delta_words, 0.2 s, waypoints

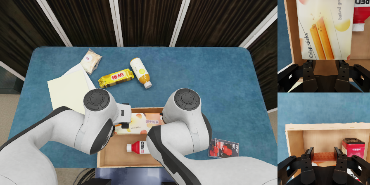R 135 740 137, 1 100 -1, 1 -2 -100, 44. L -110 738 135, -1 100 -1, 1 -1 -100, 44. Camera 867, 1 93 36, 100 -1 0

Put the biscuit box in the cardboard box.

R left 7 down 35 away 2 tipaway 1 ccw 1 open 1 L right 2 down 35 tipaway 1 close 1
